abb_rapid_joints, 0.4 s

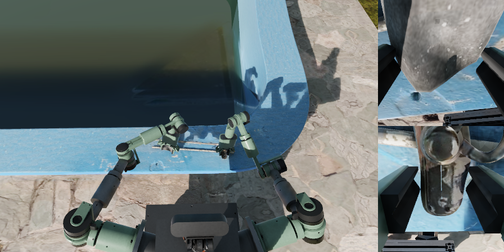R joints 148 -86 -98 -66 24 123 26, 489 -218 40, -9 -1 -100, 2 -100 1, 39. L joints 13 95 -21 -44 -72 98 -39, 516 141 42, -13 18 -98, -37 -92 -12, 62. Camera -86 40 1388, 50 -3 -87, -3 -100 1
T_ROB_R: MoveAbsJ [147.7,-86.0,-97.6,-65.7,23.6,123.1,26.1], vmax, fine, tool0;
T_ROB_R: g_MoveTo 39.1;
T_ROB_L: MoveAbsJ [13.4,94.9,-20.8,-43.9,-71.8,98.4,-38.7], vmax, fine, tool0;
T_ROB_L: g_MoveTo 61.7;

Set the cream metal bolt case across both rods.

T_ROB_R: MoveAbsJ [147.7,-86.7,-95.8,-64.9,21.5,122.8,28.3], vmax, fine, tool0;
T_ROB_R: g_MoveTo 34.7;
T_ROB_L: MoveAbsJ [12.9,95.3,-20.9,-40.5,-72.2,98.6,-40.6], vmax, fine, tool0;
T_ROB_L: g_MoveTo 57.9;
